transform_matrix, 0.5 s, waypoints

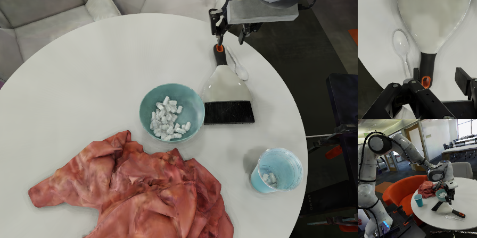R 494 -317 133, 2 -1 -100, 98 18 1, 54. Camera 599 162 606, 3 -45 -89, -100 -7 0
matrix: -0.179 0.984 0.017 0.494 0.984 0.179 -0.008 -0.317 -0.011 0.015 -1.000 0.133; gripper: 0.054

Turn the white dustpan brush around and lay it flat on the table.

matrix: -0.104 0.995 0.005 0.503 0.995 0.104 0.009 -0.344 0.009 0.006 -1.000 0.082
